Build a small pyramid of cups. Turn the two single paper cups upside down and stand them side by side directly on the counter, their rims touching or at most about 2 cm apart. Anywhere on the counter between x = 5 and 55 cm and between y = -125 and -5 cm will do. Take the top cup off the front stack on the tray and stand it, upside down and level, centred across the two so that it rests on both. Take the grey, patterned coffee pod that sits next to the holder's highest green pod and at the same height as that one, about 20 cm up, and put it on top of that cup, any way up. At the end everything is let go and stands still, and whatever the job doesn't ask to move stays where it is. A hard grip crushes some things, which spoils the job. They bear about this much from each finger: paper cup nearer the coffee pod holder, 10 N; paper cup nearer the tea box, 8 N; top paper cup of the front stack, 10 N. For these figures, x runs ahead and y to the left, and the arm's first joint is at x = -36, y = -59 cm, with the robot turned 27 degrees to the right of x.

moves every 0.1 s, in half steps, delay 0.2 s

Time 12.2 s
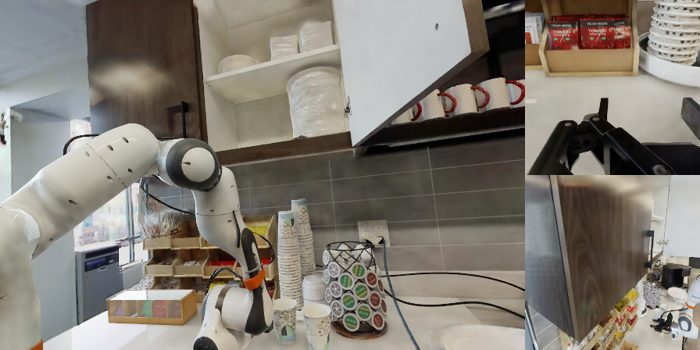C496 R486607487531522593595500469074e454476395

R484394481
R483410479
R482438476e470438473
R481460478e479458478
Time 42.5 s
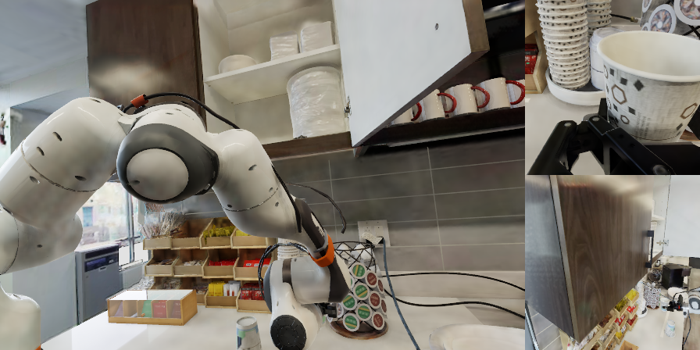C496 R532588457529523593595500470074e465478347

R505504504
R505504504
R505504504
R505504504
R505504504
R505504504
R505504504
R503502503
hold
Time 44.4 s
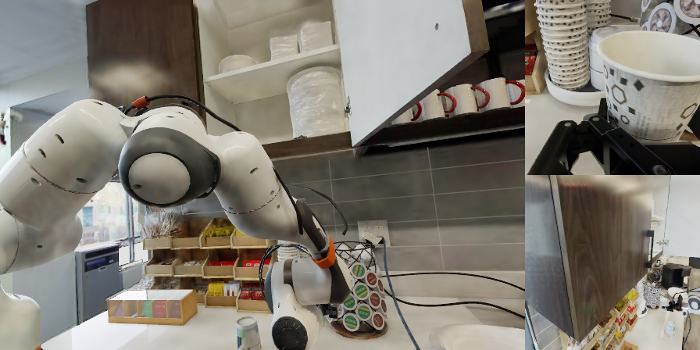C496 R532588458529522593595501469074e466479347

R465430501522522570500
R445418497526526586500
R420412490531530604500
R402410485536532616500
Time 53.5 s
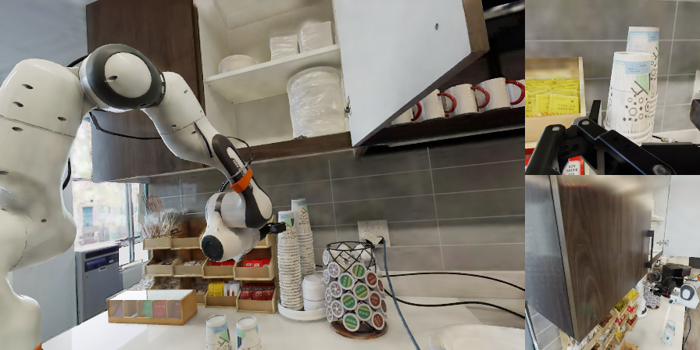C496 R506528491546495589589499454087e434441368

R516518511
R512514508
R509510505
R504504501
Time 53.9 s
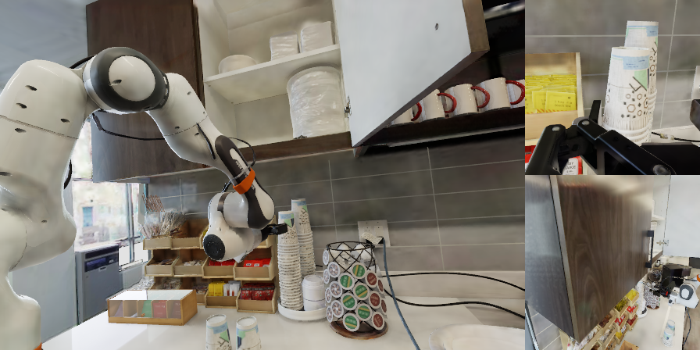C496 R508530492546498589589499453087e436442368

hold
R496496499
R496494499
R496494499
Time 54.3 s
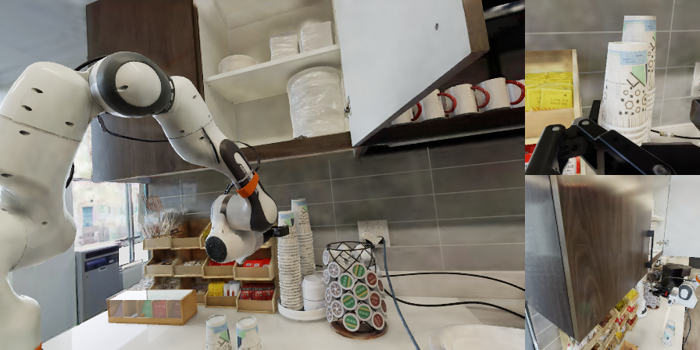C496 R509531492547498588588500453087e438444368

R497494497
R497494497
R497494497
R497494497
R497496497
R497496497
R497500497
R497502497
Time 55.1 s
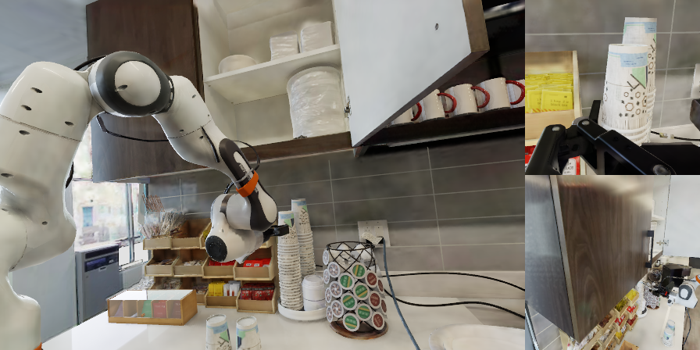C496 R509531493547498588588500453087e438443368

R495502496
R495502496
R497502497
hold
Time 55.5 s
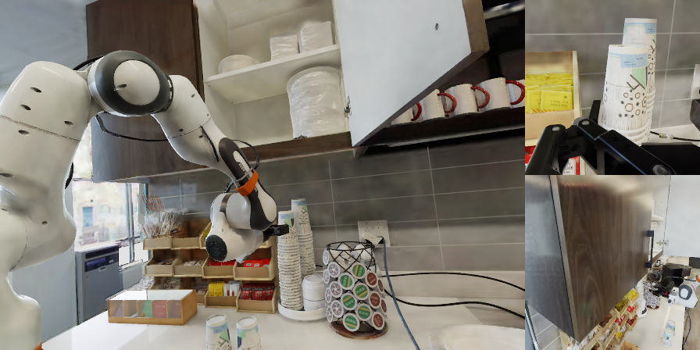C496 R509530492547498588588499453087e437443368

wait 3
R502498507
R504498514
R512498532499500502500
R519498551499500504500
R532500573
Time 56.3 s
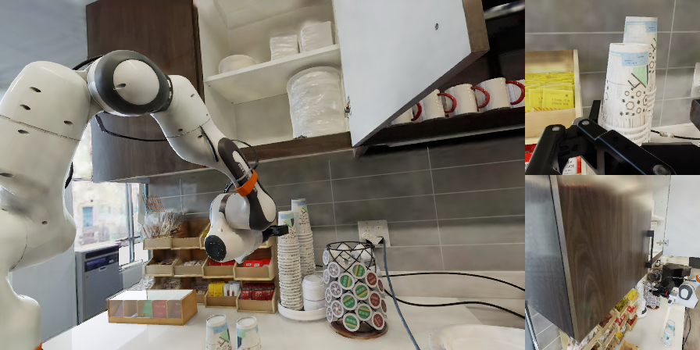C496 R508531492547498588588500453087e437443368

R544506587498500506500
R556514597500500506500
R563524601498500506500
R570530600
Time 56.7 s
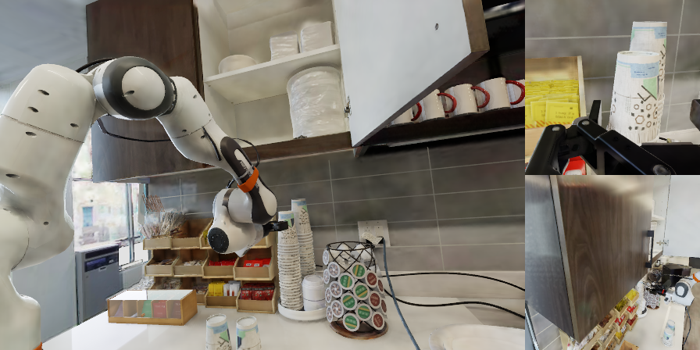C496 R509528500546499589589501454087e438445371

R572536599
R569538590
R564540582
R557540566
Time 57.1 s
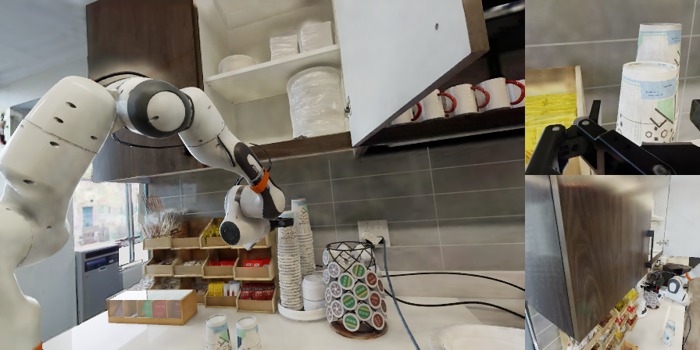C496 R515526513545500589589504455087e444451377

R550538551
R541538532497504497487
R532536519497504497487
R526536511495502496490
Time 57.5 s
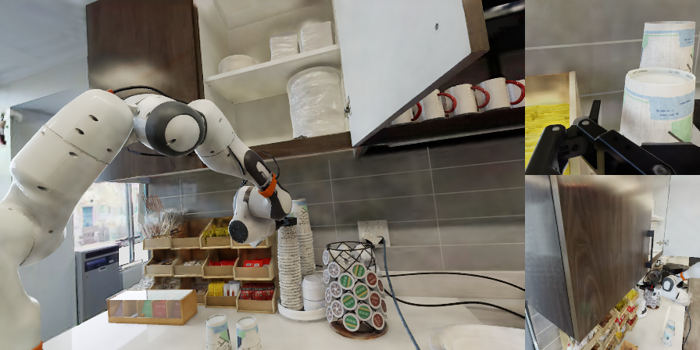C496 R520527521546500589589505455086e449458381

R523536508494502498500
R521534508494502498500
R519534507495502496500
R517532507
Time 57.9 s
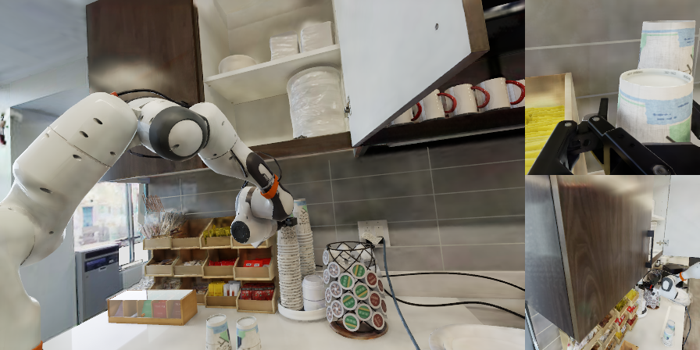C496 R521527522546500589589505454074e450460382

R511526505
R507514504
R504502501
R500502500
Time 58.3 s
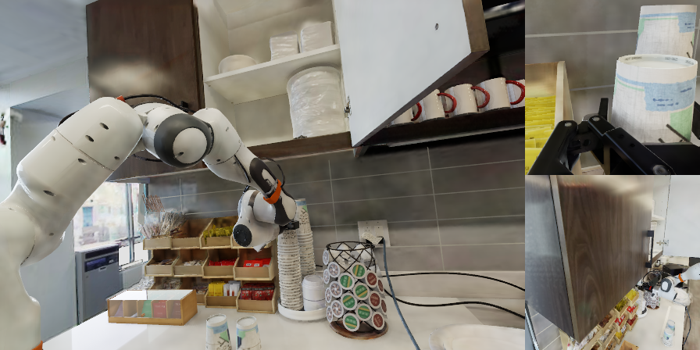C496 R523532523547501588588503453074e452463384

R496508499
R494520498
R494530498
R494528498e514518494
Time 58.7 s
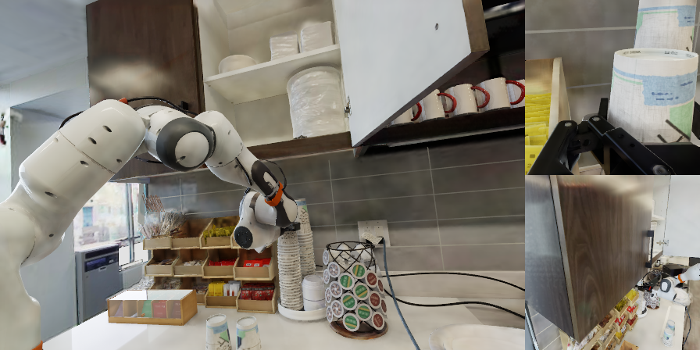C496 R524533524547501588588503453074e453464384

R496522499e515518492
R498514499
R497516497
R493516494
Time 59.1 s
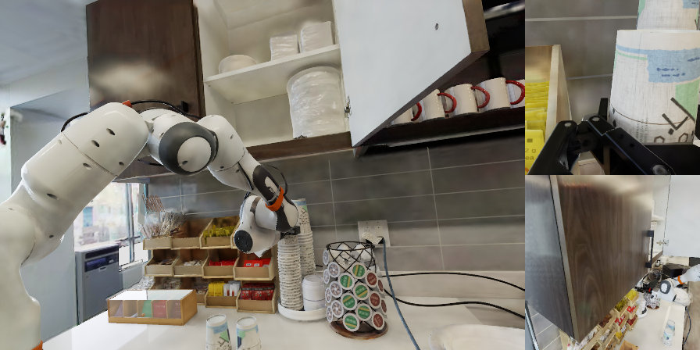C496 R524537524547502588588502453074e454466385

R493516494
R492516492
R492516492
R492516492
R492514492
R492514492
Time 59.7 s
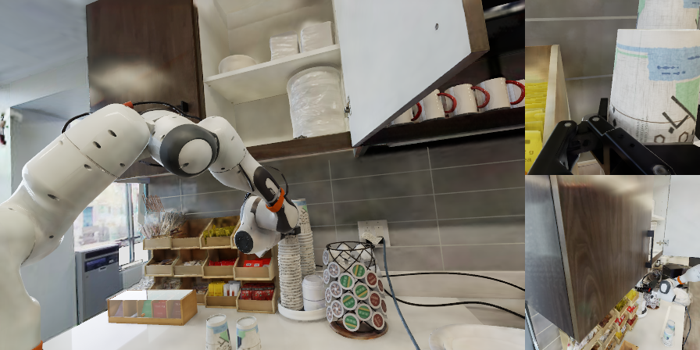C496 R524537524547501588588502453074e454467385

R492514492
R492514492
R492506492
R494496492
R494472492
R496448493
R496414491
R498384491
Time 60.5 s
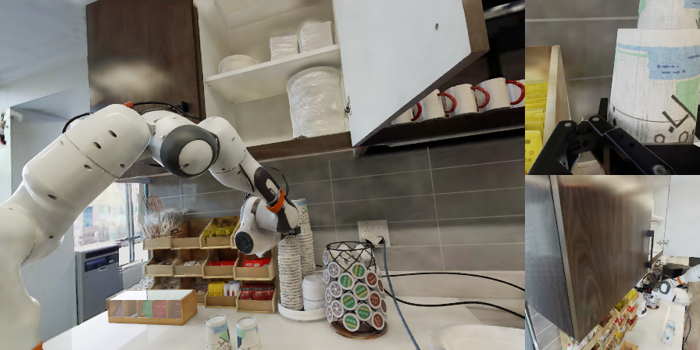C496 R524536524547501588588502453074e454467384

R499366489
R497356489
R496362486
R496374484
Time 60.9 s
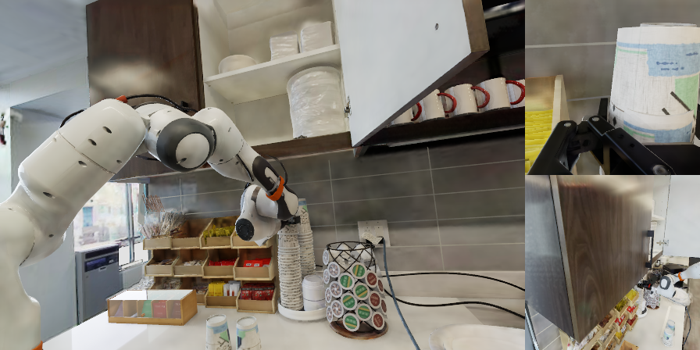C496 R525524525547500589588501453074e452463383

R494398484
R494420484500502506500e456450494
R494444484502502507500e461460498
R494460486500502506500
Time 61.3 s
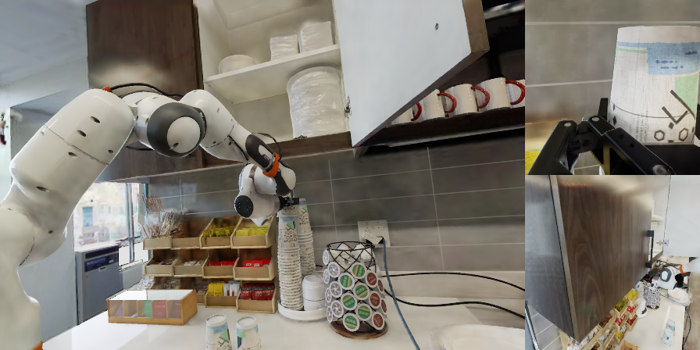C496 R525508526546500589589500454074e448457382

R493472488
R493478490
R493482490
R493482490
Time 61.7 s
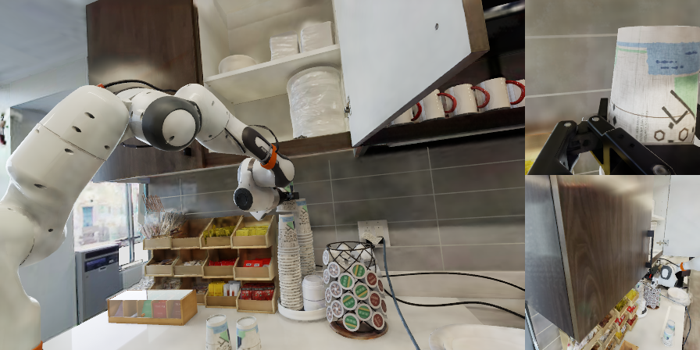C496 R526504525546500589589501454074e446454381

R492484492
R491488493
R491496493
R493504494
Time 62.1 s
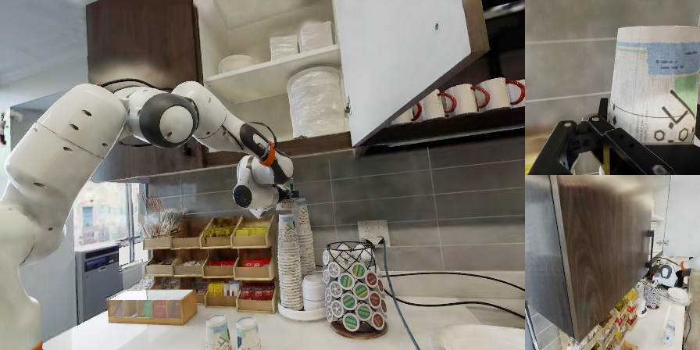C496 R525502524547501588588503453074e444453382

R497508495
R499508498
R500504500
hold
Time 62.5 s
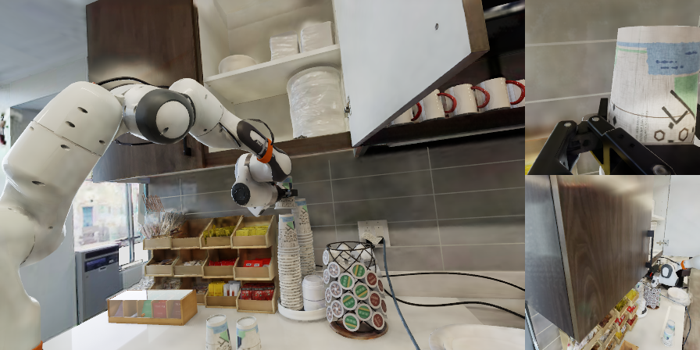C496 R524501524547502588588503453074e443451382

hold
R502496501
R502496501
R502496501
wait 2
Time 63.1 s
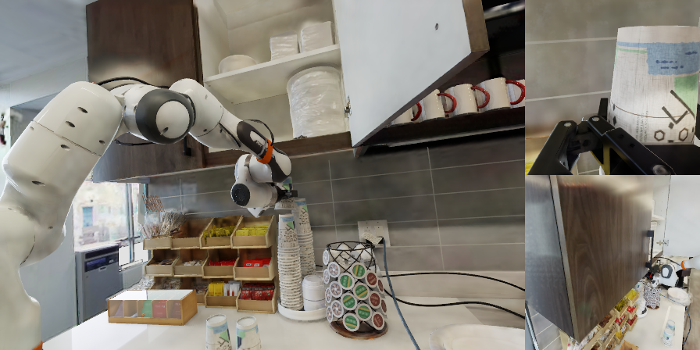C496 R524502524547502588588503453074e443451382

hold
hold
hold
hold
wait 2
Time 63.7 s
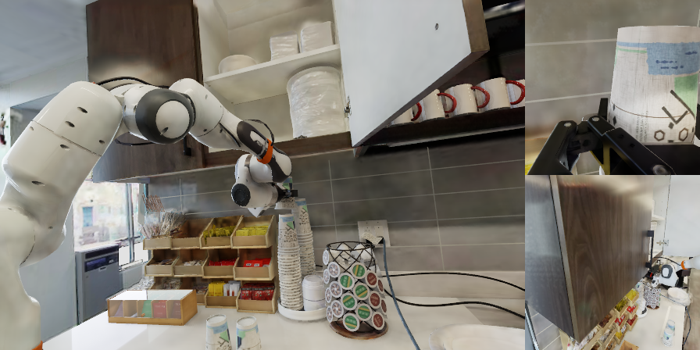C496 R525501523547501588588503453074e443451381

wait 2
R499502498
R494502492501498498500
R485502479
R474500468501496498500
R459498453499494498500
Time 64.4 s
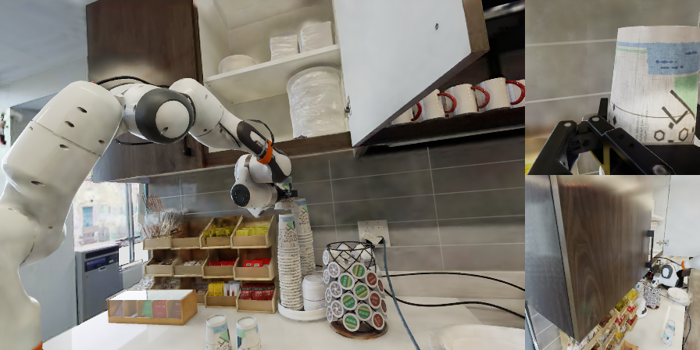C496 R524501523547501588588503453074e443451381

R446496439499492496500
R434496425499490496500e419428463
R424500417499488498500e402420464
R414514406499488498500
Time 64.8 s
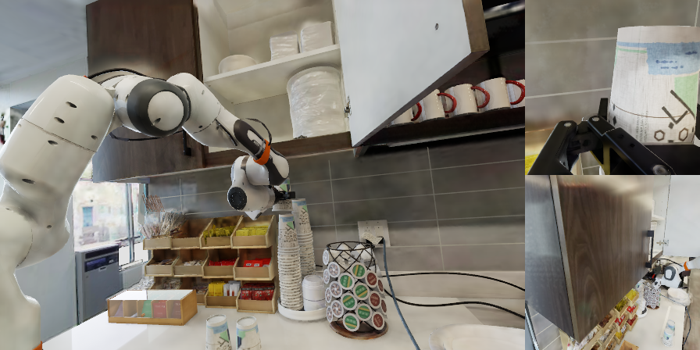C496 R520502518546499589589503454074e440448376

R406524397499488498500
R402544390499488498500
R399560385499486498500
R397574384499486498500
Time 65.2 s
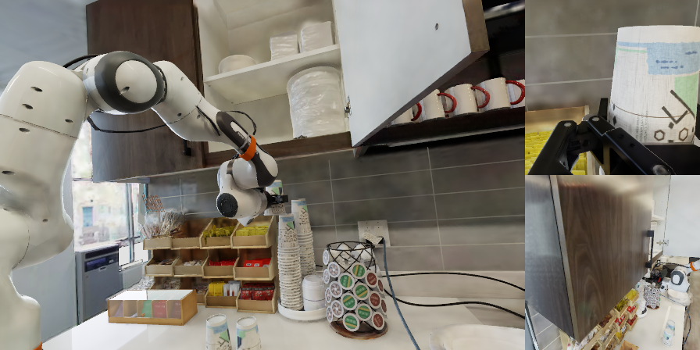C496 R511506507542498591591502458074e431439372

R395584386499484498500
R396590388500484500500
R399596393500484500500
R406600397502486501500
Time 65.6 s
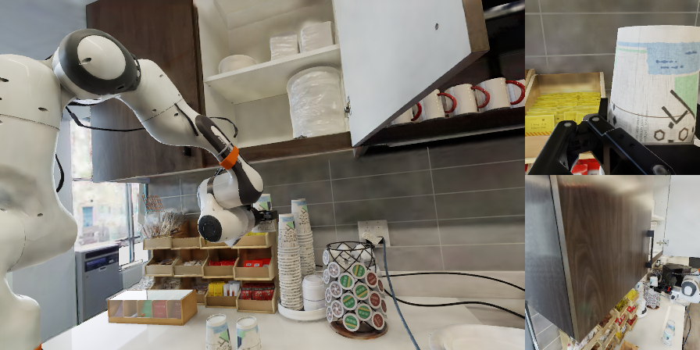C496 R497519490538497593593501462074e421434369

R413602403502486499500
R418604413503486497500
R426610421503486497500
R437610435505488497500
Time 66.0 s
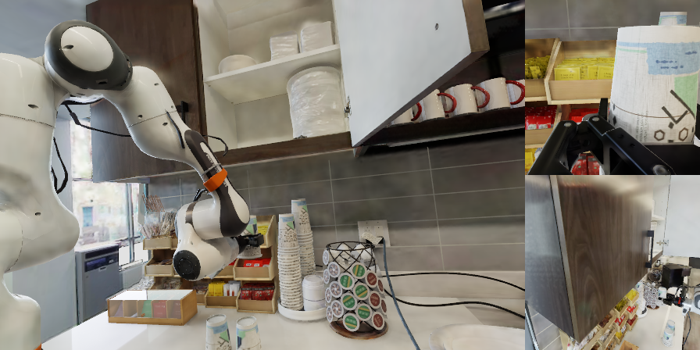C496 R483536474533498594594501467074e421434366

R445612443507490498500e635578463
R457606455507492498500e634588467
R464606465506492500500
R472596482504492499500
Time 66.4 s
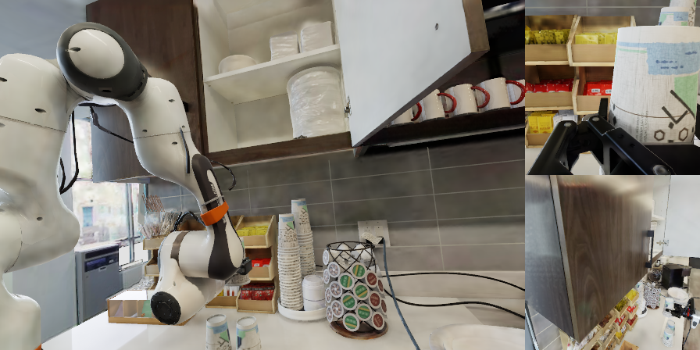C496 R474550463529498596596500471074e431438362

R478586496504492499500
R492568508503494497500
R500556516503492497500
R503544519501492496500
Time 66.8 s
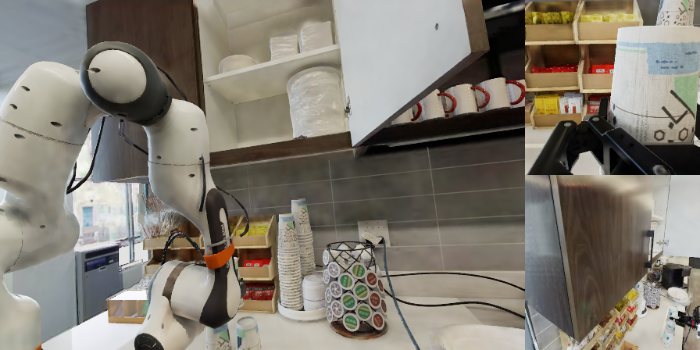C496 R468565455529496596596501471074e447450357

R503538519501492496500
R502532517501492496500
R500530515501492498500
R501528513501492498500
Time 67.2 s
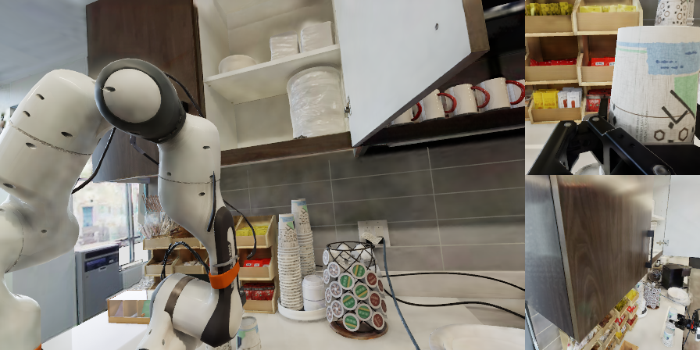C496 R468570456529496596596501471074e453456356

R501526513499492498500
R501524513499490496500
R499522512499490496500
R499520512499490496500
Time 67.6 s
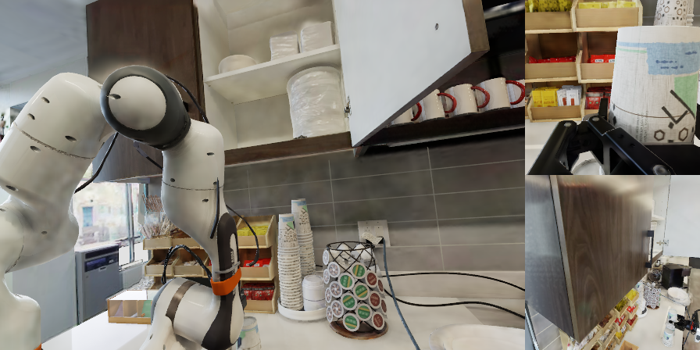C496 R469572456530496595596501471074e455459356

R499518512499492498500
R499516512501492498500
R499514512501492498500
R499514512501492498507
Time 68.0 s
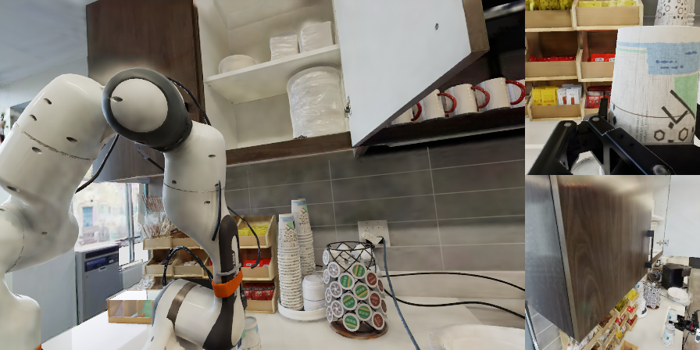C496 R469572456529496596596501471074e455460356

R500510508501496498507
R501506504500498500505
hold
hold
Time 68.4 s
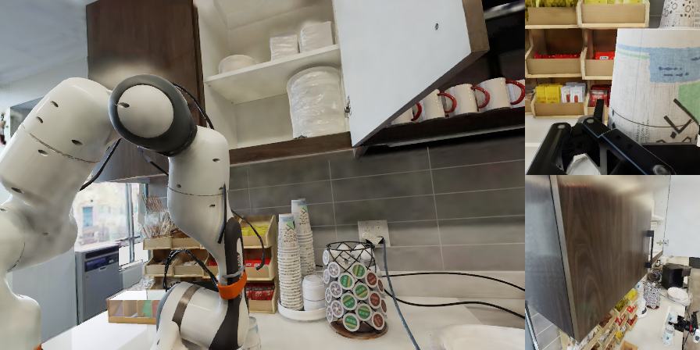C496 R468574457526495596597500474081e457461357

hold
hold
hold
hold
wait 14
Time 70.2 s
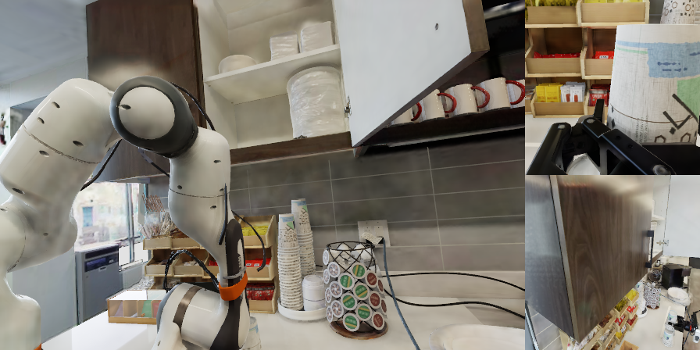C496 R469575457526495596597500474081e457462357

hold
hold
hold
hold
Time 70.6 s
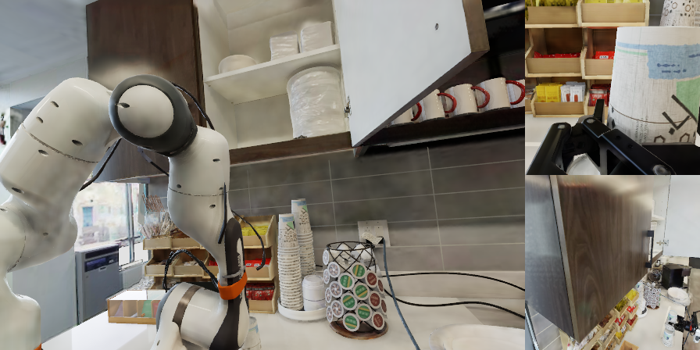C496 R468574457526495596597500474081e457461357

R496500493500500500506
R494500486500500500506
R489500466500500500505
R483500448
R480498430
R478494421
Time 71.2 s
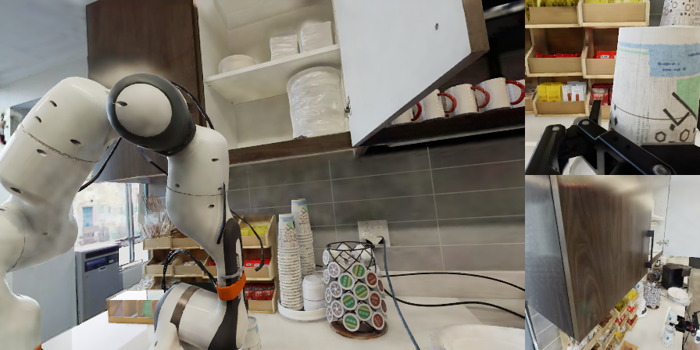C496 R467575455526496597597500474087e456461356

R483486420
R485482425
R503478438
R516474450501500498500
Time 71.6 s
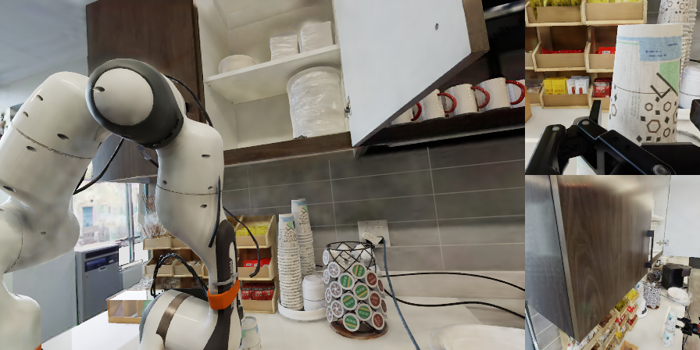C496 R464575445525497597597501475087e455459351

R539472465501502498500
R553470475499504498500
R568470479499508498500
R580474481497512497500
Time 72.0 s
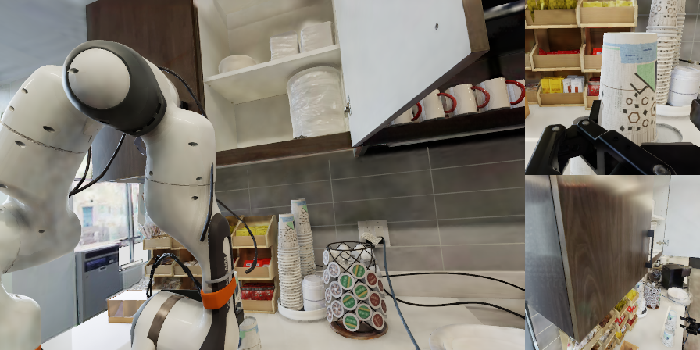C496 R467573438527497596596500473087e452456348

R598478484494520498500
R608482484494524498500
R616484495494526498500
R621484505494528498500
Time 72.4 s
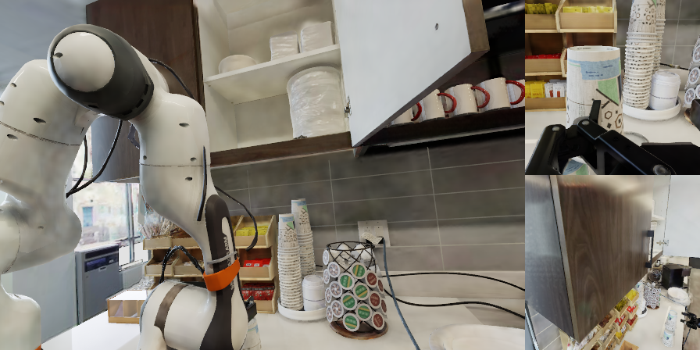C496 R478569435533498594594499467087e448451349

R628488517492532498484
R631490528492534498484
R632494541494534498487
R629498550494532498500
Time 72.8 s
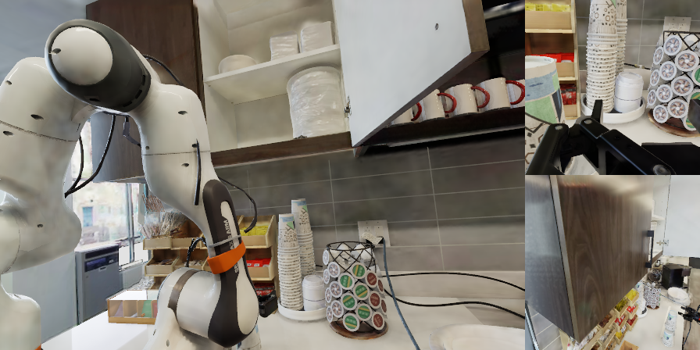C496 R495566434547500588588497453079e445448351

R627504560494532498500e525522546
R623510565492532498500e533532545
R615518571492532498500
R608524574492532498500
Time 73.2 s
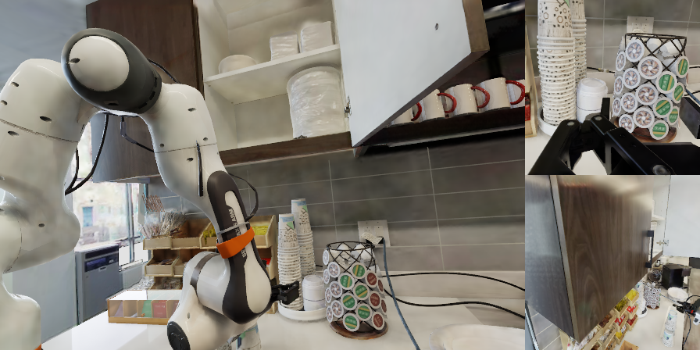C496 R511563437561501580580496439071e444447354

R597530570492530498500
R587536568494528498500
R569538565494524498500e581592464
R556540561494522498500e597622411
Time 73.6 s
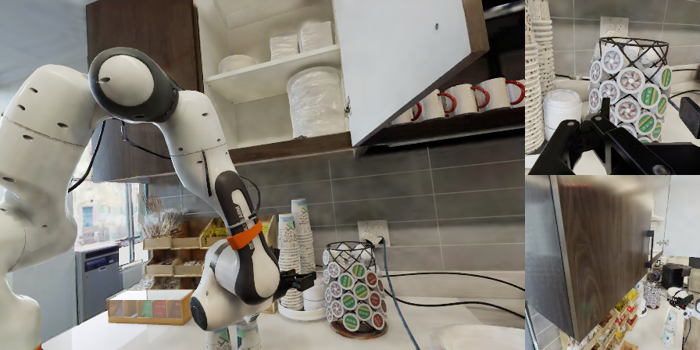C496 R527560447573502568568494427071e447450360

R544538543494520498500
R546538521498520499500
R541538509498516501500e562602428
R529536508497512503500e544578452
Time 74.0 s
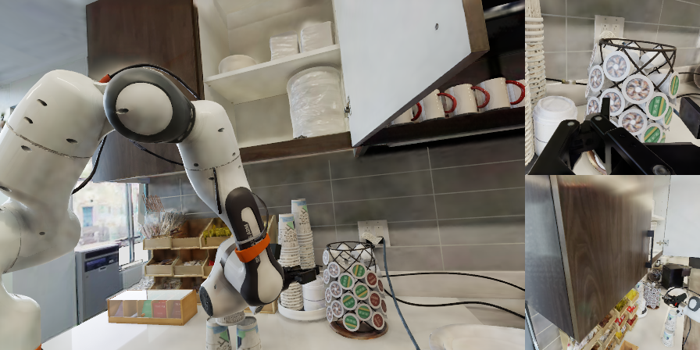C496 R531561456578502563563491422071e454458354

R522528510497508503500
R518524509498506501500
R514522510
R512522508
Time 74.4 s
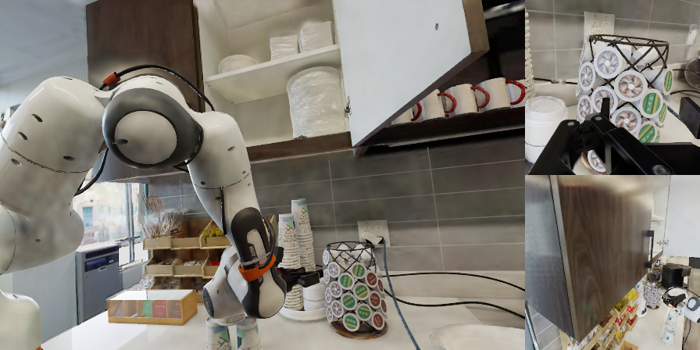C496 R534563455581502559559492420071e459466347

R510522507
R509518505
R506512502
R502506501
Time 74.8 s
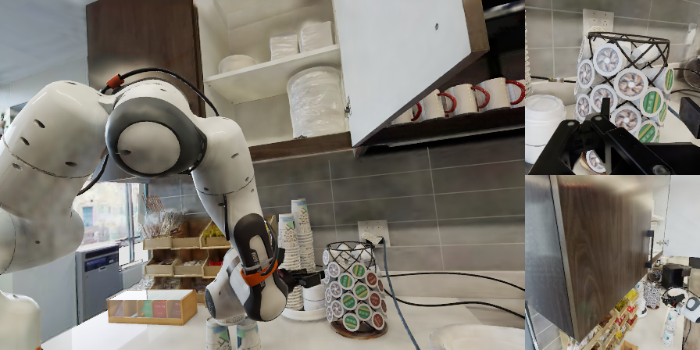C496 R535564456581502558558491419071e461469346

hold
R498496499
R498494501
R498496499
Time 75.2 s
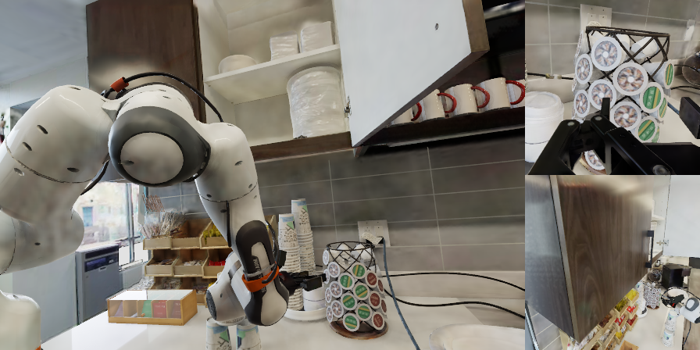C496 R536566457582503557557491419071e462471346

R498496499
R499498498
R499498498
R499498498
R499498498
R499498498
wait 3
R496502499
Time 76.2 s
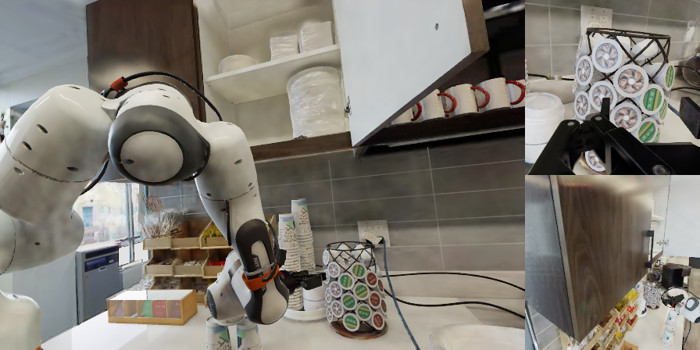C496 R536565457582503558558491419071e462471346

R496502499
R496502499
hold
hold
hold
